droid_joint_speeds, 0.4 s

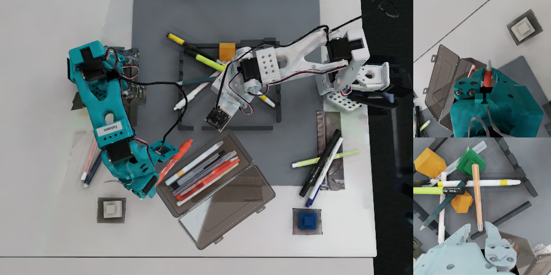R joints -12 1 5 76 133, -59 -26 76, -3 13 -99, -57 -82 -9, 18. L joints 74 5 -6 70 38, -242 120 100, -32 -11 -94, 47 85 -25, 11. Camera -255 -14 863, 15 5 -99, 6 -100 -4

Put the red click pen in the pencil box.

[0.02, 0.02, -0.03, 0.03, 0.08, 0.84, -0.36, 0.33, -0.12, -0.37, -1.02, 1.00]
